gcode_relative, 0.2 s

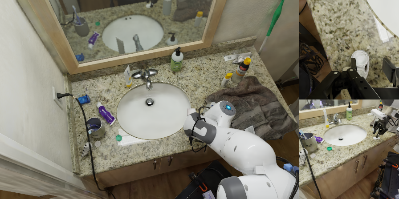R 342 -251 30, 16 15 -98, 70 -71 1, 48. Camera 201 171 1172, 35 -29 -89, -65 -76 0

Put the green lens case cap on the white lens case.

G91 G1 X28.2 Y35.6 Z8.1 A4.5 B-4.5 C-1.0 S48.4
